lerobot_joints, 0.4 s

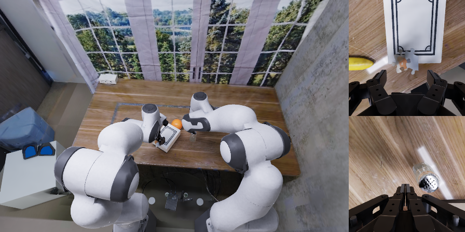R joints 2 18 15 -127 -11 145 103, 533 -88 100, 3 -2 -100, -84 54 -4, 1. L joints 7 -7 -21 -152 -5 146 -23, 406 156 132, -1 -1 -100, -53 -85 1, 70. Camera -91 20 1156, 55 3 -83, 6 -100 1
{"right_j1.pos": 2.4, "right_j2.pos": 17.9, "right_j3.pos": 15.0, "right_j4.pos": -126.6, "right_j5.pos": -11.1, "right_j6.pos": 144.5, "right_j7.pos": 102.9, "right_grip.pos": 2, "left_j1.pos": 6.9, "left_j2.pos": -6.6, "left_j3.pos": -20.7, "left_j4.pos": -152.3, "left_j5.pos": -4.9, "left_j6.pos": 145.7, "left_j7.pos": -22.6, "left_grip.pos": 82}

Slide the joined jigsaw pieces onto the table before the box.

{"right_j1.pos": 2.4, "right_j2.pos": 17.9, "right_j3.pos": 15.2, "right_j4.pos": -126.6, "right_j5.pos": -11.1, "right_j6.pos": 144.5, "right_j7.pos": 103.0, "right_grip.pos": 0, "left_j1.pos": 7.3, "left_j2.pos": -3.3, "left_j3.pos": -21.2, "left_j4.pos": -150.9, "left_j5.pos": -2.4, "left_j6.pos": 147.3, "left_j7.pos": -27.3, "left_grip.pos": 82}
